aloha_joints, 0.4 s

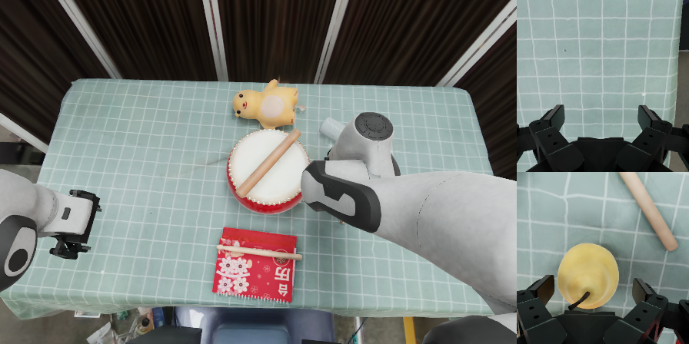R joints 2 22 5 -130 -2 152 49, 533 -187 57, 0 1 -100, -100 -7 0, 85. L joints -21 -24 51 -160 30 141 49, 330 402 152, 0 0 -100, -100 0 0, 84. Camera 248 -5 844, 35 3 -93, 9 -100 0
[-0.358, -0.421, 0.883, -2.800, 0.516, 2.455, 0.849, 0.99, 0.032, 0.381, 0.080, -2.270, -0.036, 2.656, 0.854, 1.00]

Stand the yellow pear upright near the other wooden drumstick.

[-0.358, -0.421, 0.883, -2.800, 0.516, 2.455, 0.849, 1.00, 0.047, 0.414, 0.064, -2.236, -0.061, 2.652, 0.874, 1.00]
